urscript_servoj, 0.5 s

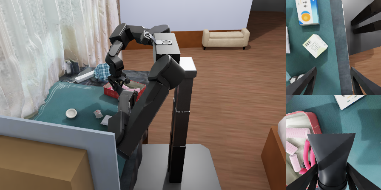R joints -70 50 96 -118 -44 62 64, 379 -204 117, 1 -2 -100, 69 72 0, 48. L joints 46 -43 -85 133 50 -21 -78, 283 90 117, -8 -25 -96, -95 31 -1, 61. Torso joints 80. Base. Camera 240 1222 1035, -1 -83 -56, -100 2 0
servoj([-1.2237, 0.8685, 1.6813, -2.0592, -0.7613, 1.0874, 1.1121]) # right
rq_move(133) # right
servoj([0.8023, -0.7472, -1.4805, 2.3217, 0.8750, -0.3604, -1.3569]) # left
rq_move(100) # left
set_torso([0.080])
set_base([0.000, 0.000, 0.0000])

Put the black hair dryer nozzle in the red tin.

servoj([-1.0141, 1.1948, 1.5802, -2.1739, -0.2644, 1.1582, 0.7307]) # right
rq_move(248) # right
rq_move(98) # left
set_base([0.000, 0.000, -0.0054])
